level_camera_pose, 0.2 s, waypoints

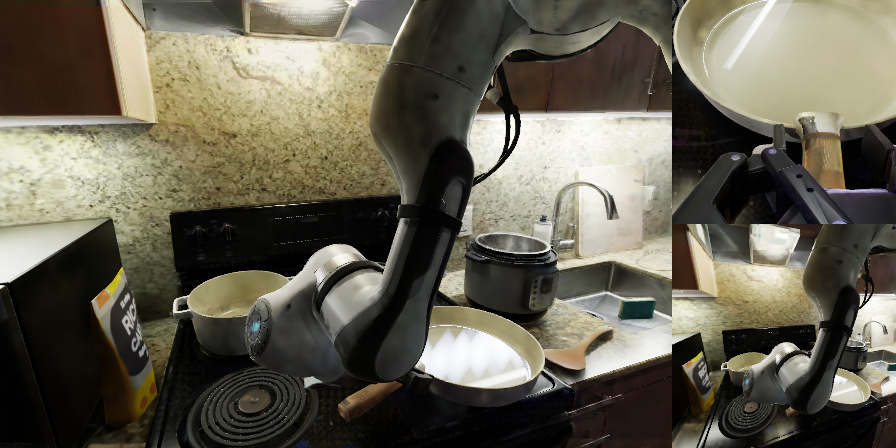R 130 413 507, 67 58 47, 59 -2 -81, 59. Camera 534, -1 26 97, 100 3 0
R532603377567558547559498419059

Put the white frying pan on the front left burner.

R532608377566560545556500417054
